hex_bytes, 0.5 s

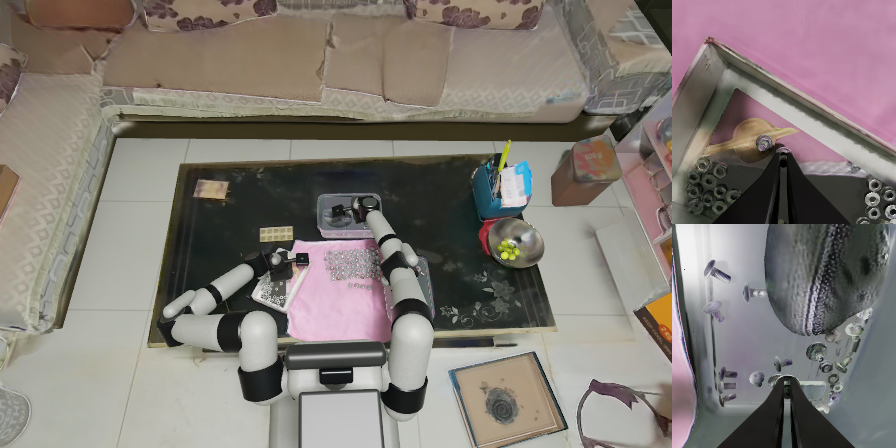R 107 1304 760, -1 99 13, -15 -13 98, 4. L -149 1314 532, 34 94 3, 11 -1 -99, 4. Camera 1345, 1 87 49, 100 -1 0

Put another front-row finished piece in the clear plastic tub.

80A7FC8028027F37F7C8480D8008027FA7ED811D02
